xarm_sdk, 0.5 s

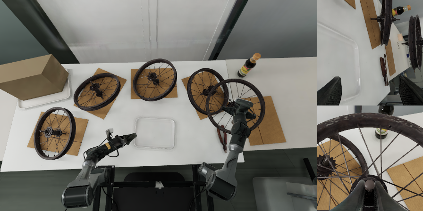R 327 -455 283, 75 -32 -58, -35 -93 5, 9. L 199 119 168, 48 -82 -32, -12 -42 90, 65. Camera 0 -10 1193, 34 -2 -94, -3 -100 1
right.set_servo_cartesian([327.1, -454.7, 283.2, 174.9, -54.2, -16.5])
right.set_gripper_position(80)
left.set_servo_cartesian([198.9, 119.2, 168.5, 109.6, -17.7, 24.4])
left.set_gripper_position(557)

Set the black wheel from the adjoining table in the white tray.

right.set_servo_cartesian([332.1, -386.8, 304.8, 188.9, -63.1, -22.7])
right.set_gripper_position(0)
left.set_servo_cartesian([198.7, 119.1, 168.7, 109.6, -17.7, 24.4])
left.set_gripper_position(558)
